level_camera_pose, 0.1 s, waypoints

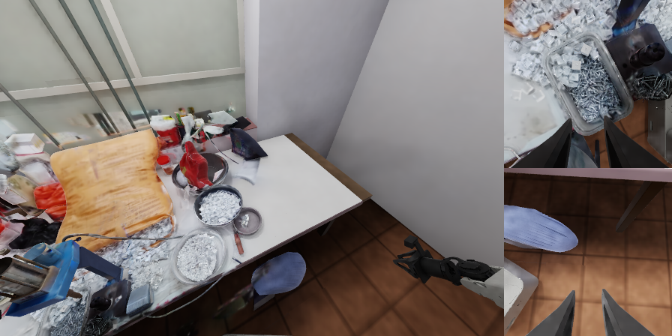R 597 722 227, -26 84 48, 88 -1 48, 29. L -687 676 -2, 2 91 42, 100 -2 0, 36. Base. Camera 833, 0 67 74, 100 1 0
R649681307474584548588499548029 L328669250502591542600498500036 B500500500

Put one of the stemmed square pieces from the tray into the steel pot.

R649680307474584547587500549030 L324679258502591542600498500037
